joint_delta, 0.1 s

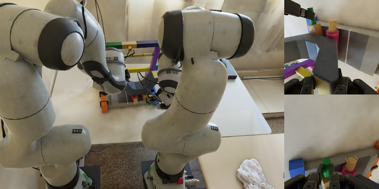R joints -8 0 2 -160 93 151 81, 389 -189 71, 35 46 -82, -19 89 42, 17. L joints 5 3 -38 -142 -116 171 -110, 466 -55 154, 43 -47 -77, -7 83 -55, 40. Camera -317 -1 922, 66 -13 -74, -12 -99 7

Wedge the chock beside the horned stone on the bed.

R502536502533507501484483 L499504499501498499505461
